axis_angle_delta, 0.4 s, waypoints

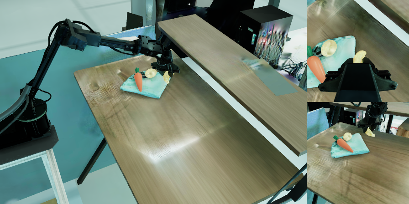R 474 21 78, 37 37 -85, 73 -69 2, 21. Camera 60 -797 692, 31 71 -63, 92 -40 0

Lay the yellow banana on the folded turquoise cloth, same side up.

position: -2.2 1.3 0.1; rotation: 0.02 0.00 1.00 21.2; gripper: 0.0
